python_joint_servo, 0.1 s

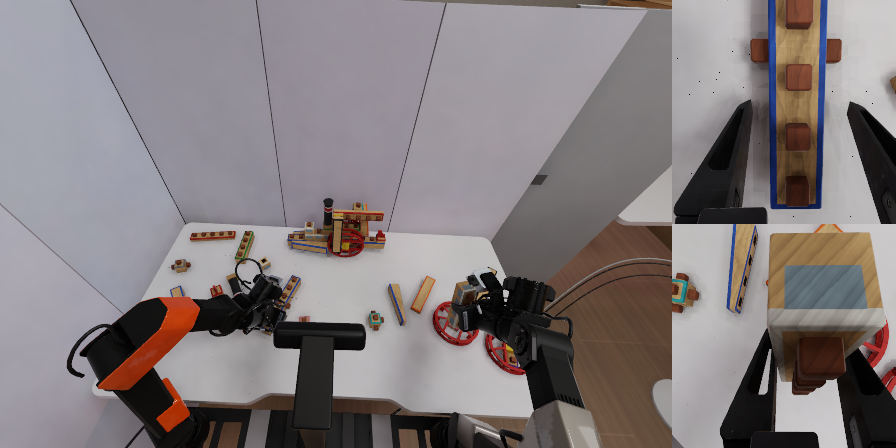R joints -17 66 -60 41 23 -23, 240 -332 193, 68 18 -71, 25 -97 0, 31. L joints -39 96 -44 5 10 -14, 278 147 30, 47 -19 -86, -35 -94 2, 59. Camera -100 -13 808, 70 -1 -72, 3 -100 4
right.servo_j([-0.302, 1.154, -1.045, 0.710, 0.404, -0.399])
right.gripper.move(0.031)
left.servo_j([-0.680, 1.669, -0.761, 0.079, 0.174, -0.250])
left.gripper.move(0.059)

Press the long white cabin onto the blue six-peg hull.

right.gripper.move(0.000)
left.servo_j([-0.668, 1.699, -0.753, 0.047, 0.171, -0.247])
left.gripper.move(0.060)
